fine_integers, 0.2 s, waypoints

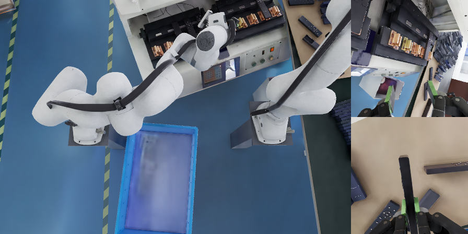R 413 -852 98, 0 0 -100, -100 5 0, 15. L 353 -250 227, 56 -46 -69, 53 -44 73, 62. Camera -307 12 1258, 23 1 -97, 0 -100 -1
41298,-85163,9844,21679,-22712,-45,1508,35332,-24980,22695,21467,10039,4362,6183

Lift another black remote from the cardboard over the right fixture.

43188,-81322,9828,22563,-22255,-703,2,35329,-24981,22691,21474,10053,4357,6187
